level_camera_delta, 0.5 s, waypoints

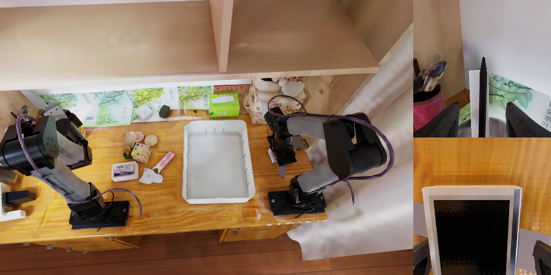R 300 842 410, 20 98 3, 22 -2 -97, 81. L -567 695 511, -69 2 72, 72 -1 69, 39. Camera 858, 0 86 51, 100 0 0

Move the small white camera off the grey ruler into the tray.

R499497504501500500488 L499503499498499500501
